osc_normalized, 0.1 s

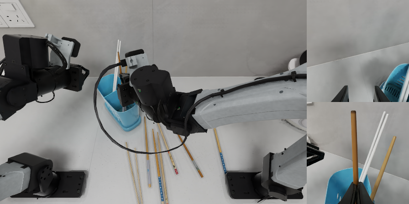R 260 95 201, 77 58 -24, 56 -81 -18, 4. L 297 230 186, 79 -20 -58, -26 -97 -1, 28. Camera -81 1 572, 56 1 -83, 1 -100 -1

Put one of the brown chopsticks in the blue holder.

[-0.015, -0.016, 0.001, -0.002, 0.014, -0.003, 0.67, 0.000, 0.000, 0.000, 0.000, 0.000, 0.000, 0.43]
